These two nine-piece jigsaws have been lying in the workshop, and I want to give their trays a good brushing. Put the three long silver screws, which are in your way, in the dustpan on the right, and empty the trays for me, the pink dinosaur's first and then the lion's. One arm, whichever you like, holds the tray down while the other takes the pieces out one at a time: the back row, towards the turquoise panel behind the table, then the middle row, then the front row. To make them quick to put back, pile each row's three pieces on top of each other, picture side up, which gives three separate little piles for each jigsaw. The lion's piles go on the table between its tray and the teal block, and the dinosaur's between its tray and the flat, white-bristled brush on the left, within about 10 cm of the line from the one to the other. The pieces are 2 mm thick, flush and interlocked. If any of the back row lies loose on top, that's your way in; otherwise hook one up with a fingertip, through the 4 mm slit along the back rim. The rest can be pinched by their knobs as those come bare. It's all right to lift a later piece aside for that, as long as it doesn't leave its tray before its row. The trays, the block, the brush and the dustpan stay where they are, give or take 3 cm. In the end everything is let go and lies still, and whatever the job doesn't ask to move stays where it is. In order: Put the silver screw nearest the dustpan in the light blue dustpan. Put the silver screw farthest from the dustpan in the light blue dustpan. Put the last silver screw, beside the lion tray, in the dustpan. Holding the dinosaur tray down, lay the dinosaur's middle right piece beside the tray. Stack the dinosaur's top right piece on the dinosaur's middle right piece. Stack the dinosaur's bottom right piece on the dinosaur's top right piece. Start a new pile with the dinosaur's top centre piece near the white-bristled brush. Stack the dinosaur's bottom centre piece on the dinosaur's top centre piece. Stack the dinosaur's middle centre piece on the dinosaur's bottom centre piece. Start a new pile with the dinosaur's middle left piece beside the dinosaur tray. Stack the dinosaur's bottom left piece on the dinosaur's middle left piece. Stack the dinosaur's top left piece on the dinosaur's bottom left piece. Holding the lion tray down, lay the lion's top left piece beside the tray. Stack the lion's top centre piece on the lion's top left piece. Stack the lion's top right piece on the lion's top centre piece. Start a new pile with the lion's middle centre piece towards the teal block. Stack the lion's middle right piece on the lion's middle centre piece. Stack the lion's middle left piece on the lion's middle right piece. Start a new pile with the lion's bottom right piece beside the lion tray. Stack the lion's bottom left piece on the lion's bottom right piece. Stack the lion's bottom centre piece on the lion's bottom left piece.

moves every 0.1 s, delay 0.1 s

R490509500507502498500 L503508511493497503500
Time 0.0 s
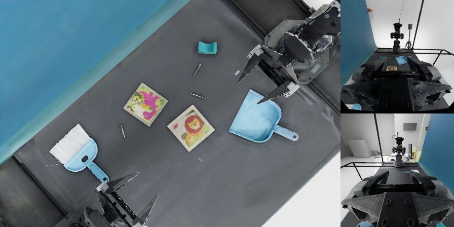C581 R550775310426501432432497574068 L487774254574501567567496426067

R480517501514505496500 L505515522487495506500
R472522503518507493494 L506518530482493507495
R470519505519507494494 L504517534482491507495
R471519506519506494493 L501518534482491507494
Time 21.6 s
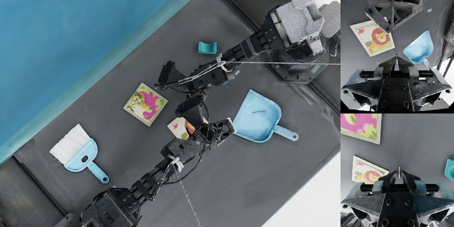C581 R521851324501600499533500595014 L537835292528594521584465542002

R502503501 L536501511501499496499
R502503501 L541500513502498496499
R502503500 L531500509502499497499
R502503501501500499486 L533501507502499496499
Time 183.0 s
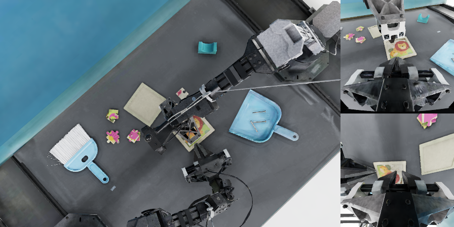C581 R506847299499600498437501578016 L519848285464547581591500541000

R497496496 L498503499
R499498497 L498504499
R498498499 L498504499
R499498500 L498503500
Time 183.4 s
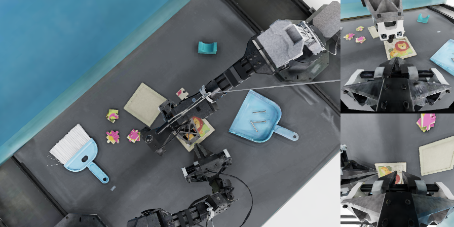C581 R506846298498600498437500578016 L519848285464547581591500541000

L498504499
L498504499
L498504499
L498504499
R500503500 L498504499
R501506500500499499500 L498504500
R502508500 L498504499
R503510501501499498500 L498504499
R503510501501499497500 L498504499
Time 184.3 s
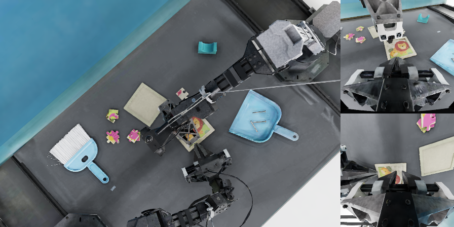C581 R506847298498600498437500578016 L519848285464547581591500541000

R504512502502499497500 L499504499
R503510501 L499504499
R502507502 L498504499
R502504501 L499504499
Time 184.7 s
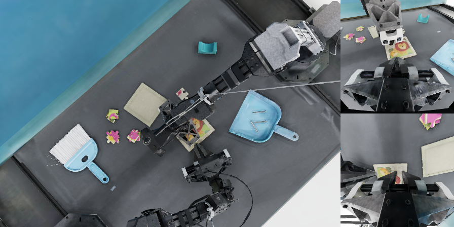C581 R506850298500600499437501578016 L519848285464547581591500541000

R502503500 L498504499
R502503501 L498503500
R502503501 L499504499
R502503500 L498504499
R502503500 L499504499
R501502501 L498504499
L499504499
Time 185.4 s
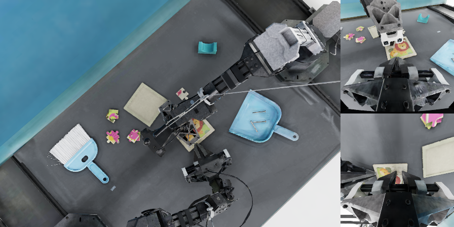C581 R506850298500600499437501578016 L519848285464547581591500541000

L498504499
L497505499
R501501501 L498504499
L499504499
L498504499
L498504500
L498504499
L499503499
L498504499
L499504499
L498504499
L498504499
L498504499
L499504499
L498504499
L498504500
L499503499
L499504499
L499504499
L499504499
L499504499
L499504499
L499504499
L499504499
L498504499
L498503499
L498503499
L498504499
L499503499
L498504499
L498504499
R500500500500500500485 L498504499
R500501501500500499485 L498504499
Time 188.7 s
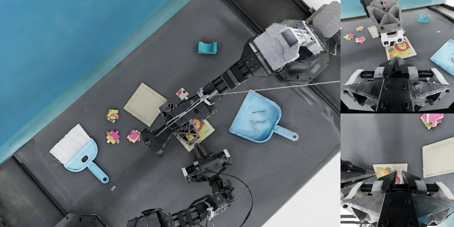C581 R506850299500600499437501577007 L519848285464547581591500541000

R501501499499500499495 L498504499
R501501499500500500494 L498504499
R500500499500500500494 L498504499
R501500499 L499504499
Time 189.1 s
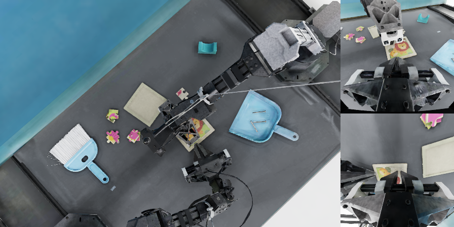C581 R506850298501600499437501577007 L519848285464547581591500541000

R500499498 L499504499
R500496498499500501494 L499504499
R499494497 L498504499
R498492497498499502494 L498504499
R498490496 L498504500
R497486496498500503494 L499504499
R496483496497500503494 L499504499
R496483496497500503494 L498504499
R496484496498500503494 L499504499
R496486496498500503494 L498503499
R495486496498500504494 L498504499
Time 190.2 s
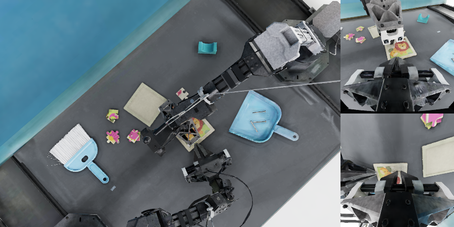C581 R507850298501600499437502577007 L519848285464547581591500541000

R495486497498500504494 L498504499
R496486497498500503494 L499504499
R497490497 L498503499
R498495498 L499504499
